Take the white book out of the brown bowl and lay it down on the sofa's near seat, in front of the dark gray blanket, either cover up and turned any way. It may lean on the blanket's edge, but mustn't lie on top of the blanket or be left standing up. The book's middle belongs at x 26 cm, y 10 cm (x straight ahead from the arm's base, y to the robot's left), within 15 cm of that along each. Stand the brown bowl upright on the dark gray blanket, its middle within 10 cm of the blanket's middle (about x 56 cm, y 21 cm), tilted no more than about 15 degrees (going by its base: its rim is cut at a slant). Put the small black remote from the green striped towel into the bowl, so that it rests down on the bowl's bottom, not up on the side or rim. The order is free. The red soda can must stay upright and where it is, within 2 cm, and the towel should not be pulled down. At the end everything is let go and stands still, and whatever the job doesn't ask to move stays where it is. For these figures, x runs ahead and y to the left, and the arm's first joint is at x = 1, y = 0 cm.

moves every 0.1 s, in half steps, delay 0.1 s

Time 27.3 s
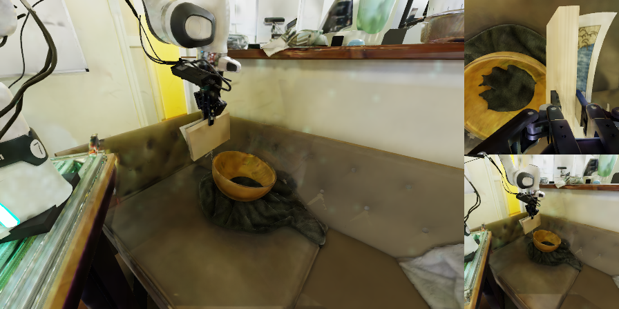C528 R477550405489599508427486566019e433403335

R415500405438524471490
R423520412441524470490
R430538419441524470490
R438566429444522470490
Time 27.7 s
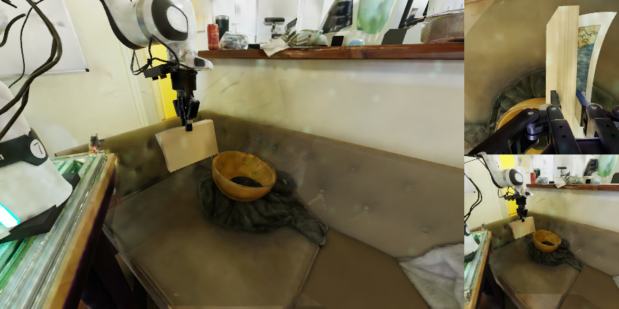C528 R462551391500597477436518575019e422400339

R444590439445522471490
R454624453447522472490
R464648463448522474490
R479670477452522475490
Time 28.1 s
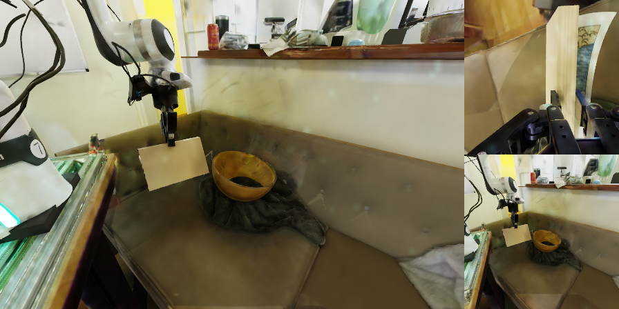C528 R451561379511586450450548572019e430406347

R489684484454520476490
R497692486454518476490e582714667
R500694486455516474490e552728659
R502690485456512473490
